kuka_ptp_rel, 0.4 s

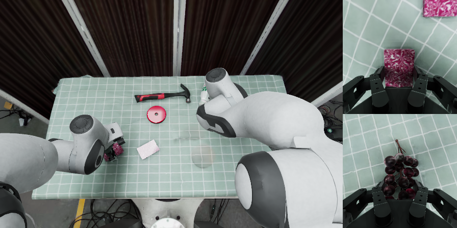R joints 4 29 -1 -117 -30 138 85, 571 -273 42, -5 -34 -94, -97 22 -3, 53. L joints 11 10 -10 -156 8 166 8, 394 250 22, -1 0 -100, -86 -52 1, 55. Camera 192 -24 895, 41 1 -91, 3 -100 0

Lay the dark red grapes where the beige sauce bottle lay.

R: PTP_REL {A1 -0.03, A2 -0.81, A3 0.47, A4 0.27, A5 0.39, A6 -1.14, A7 -0.34}
L: PTP_REL {A1 -0.23, A2 0.58, A3 0.37, A4 0.10, A5 0.38, A6 0.49, A7 -0.23}
L: GRIP(45.0)
